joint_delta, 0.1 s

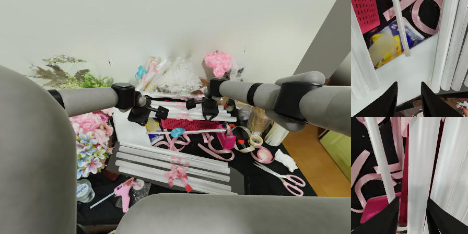R joints -55 2 -63 -41 -15 28 -61, 609 -79 113, 5 -1 -100, 100 -1 5, 32. L joints -53 54 -69 -104 -16 33 -54, 518 212 179, 21 2 -98, -96 16 -21, 29. Torso joints 675. Base. Camera 63 59 671, 70 3 -71, 3 -100 -1

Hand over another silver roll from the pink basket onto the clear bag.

R504500499499499502507501 L496503507497508500499501 B500500500
